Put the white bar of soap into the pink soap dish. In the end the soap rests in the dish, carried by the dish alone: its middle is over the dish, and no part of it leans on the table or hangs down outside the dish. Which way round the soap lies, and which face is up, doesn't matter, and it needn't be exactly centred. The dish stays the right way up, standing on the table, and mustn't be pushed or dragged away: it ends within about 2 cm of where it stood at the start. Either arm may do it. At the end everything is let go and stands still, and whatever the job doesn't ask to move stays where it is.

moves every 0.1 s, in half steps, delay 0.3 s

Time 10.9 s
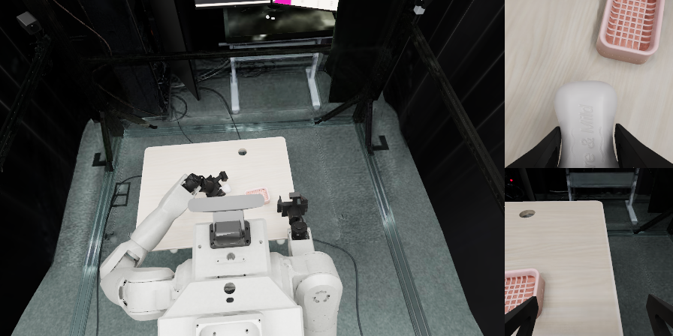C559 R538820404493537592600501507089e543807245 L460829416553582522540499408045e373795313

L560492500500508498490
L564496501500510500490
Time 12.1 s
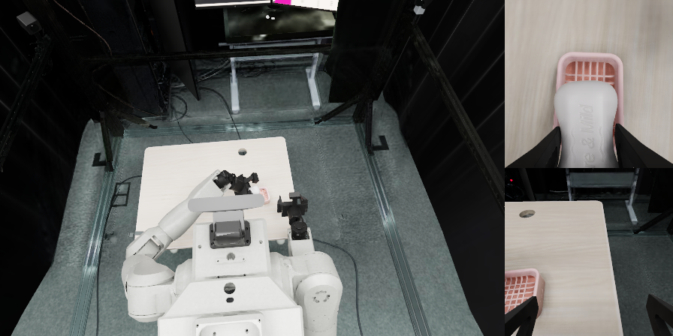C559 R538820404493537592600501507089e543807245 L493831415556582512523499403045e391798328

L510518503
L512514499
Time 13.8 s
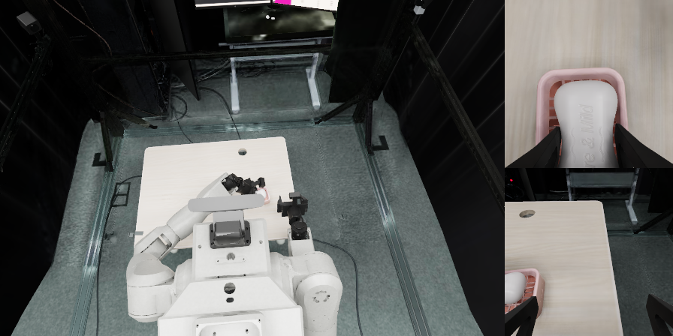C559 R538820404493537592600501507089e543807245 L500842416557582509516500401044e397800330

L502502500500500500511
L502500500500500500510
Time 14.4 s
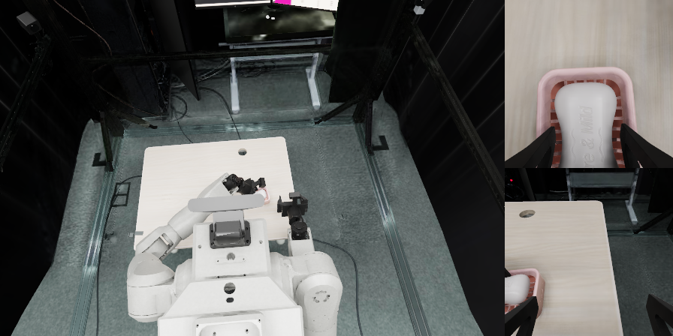C559 R538820404493537592600501507089e543807245 L501843416557582509516501401053e398800330

L494482500
L490462497
L478434494500500500532
L460418499500500500532
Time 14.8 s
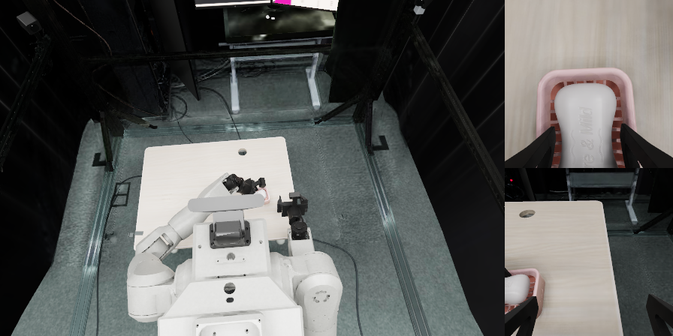C559 R538820404493537592600501507089e543807245 L501843416557582509516501401053e398800330

L450418504502498500523
L450430502502498500507e460482499
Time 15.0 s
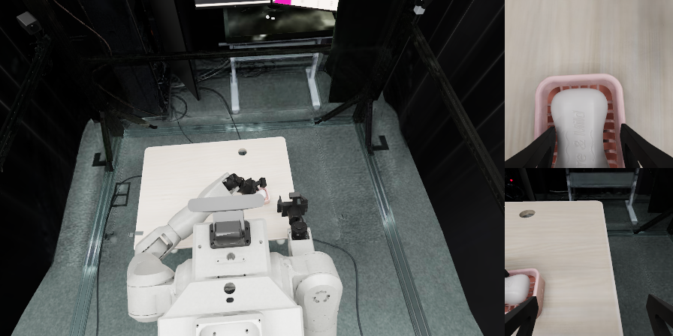C559 R538820404493537592600501507089e543807245 L501839415557582509515500401060e397800330

L470466496
L488494495
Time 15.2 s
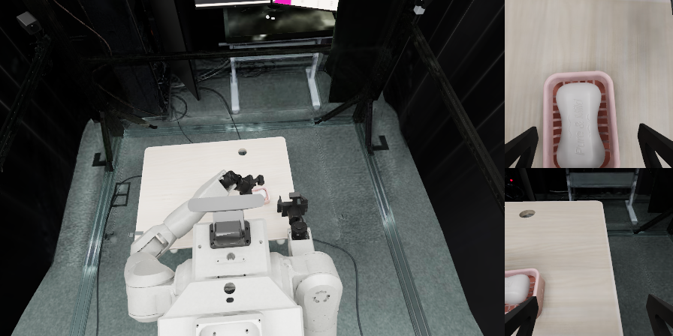C559 R538820404493537592600501507089e543807245 L496828415557581510515501401087e392797331

L499510492
L500508494
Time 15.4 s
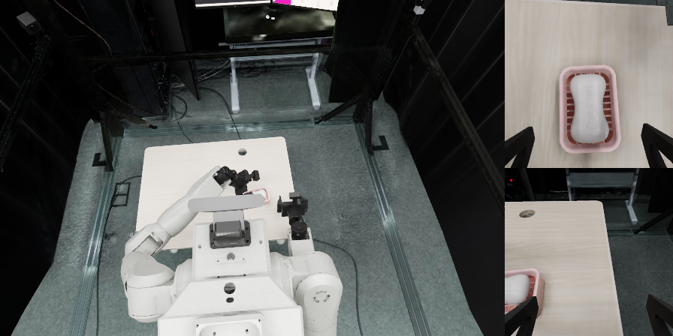C559 R538820404493537592600501507089e543807245 L493823416558581511515502401089e389796331

L500504498
hold
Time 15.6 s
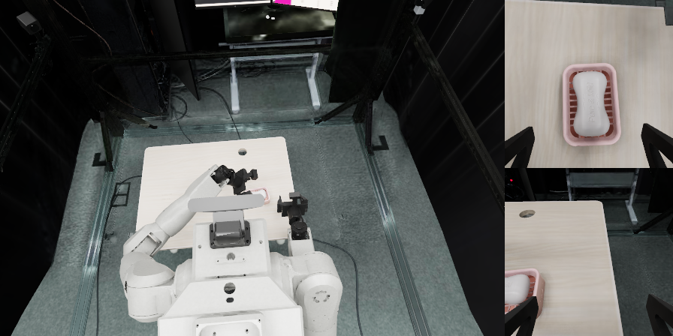C559 R538820404493537592600501507089e543807245 L492822415558581511515502401089e388795331

hold
hold
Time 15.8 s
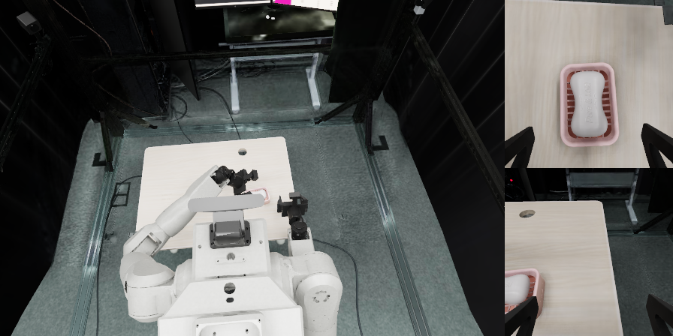C559 R538820404493537592600501507089e543807245 L492822415558581510515502401089e388796331

hold
hold
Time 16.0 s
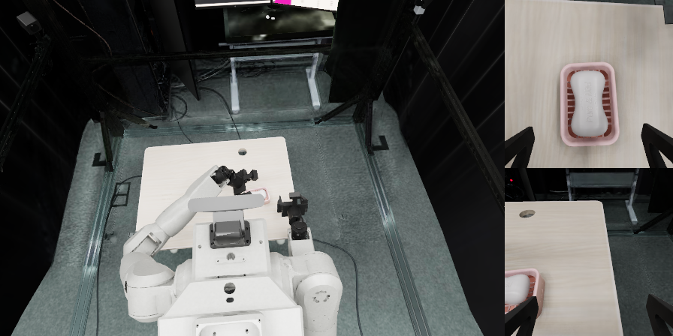C559 R538820404493537592600501507089e543807245 L492823415558581510515502401089e388796331

hold
hold
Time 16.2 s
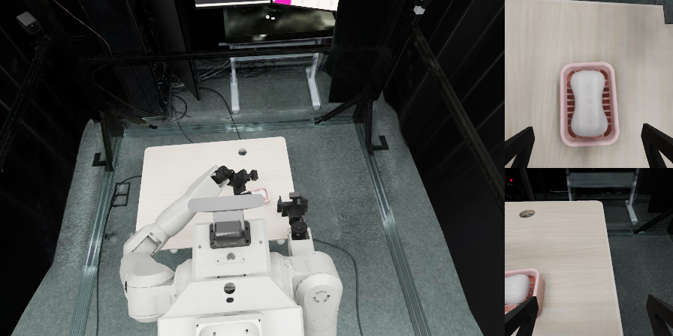C559 R538820404493537592600501507089e543807245 L492823415557581510515501401089e388796331

hold
hold
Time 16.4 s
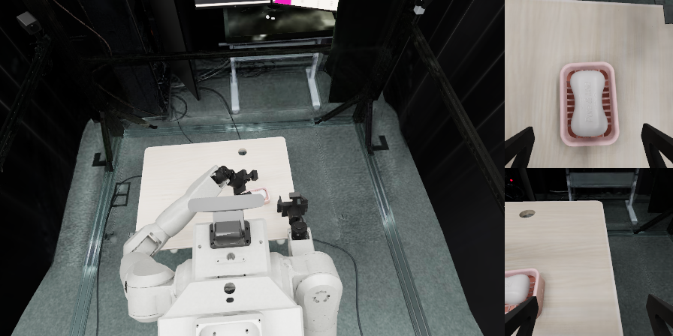C559 R538820404493537592600501507089e543807245 L492823415557581510515501401089e388796331

hold
hold
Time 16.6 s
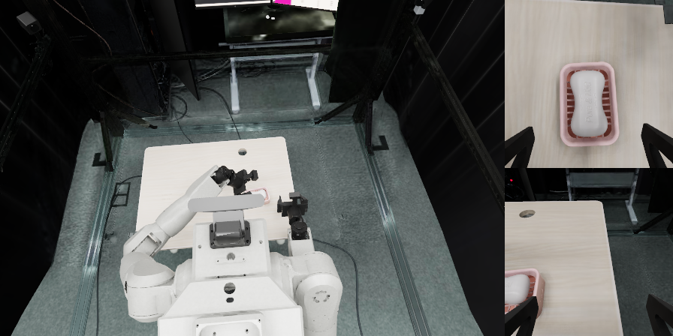C559 R538820404493537592600501507089e543807245 L492823415557581510515501401089e388796331

hold
hold
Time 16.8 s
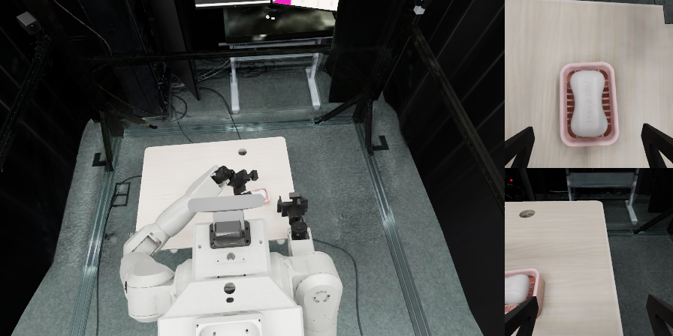C559 R538820404493537592600501507089e543807245 L492823415557581510515501401089e388796331

done
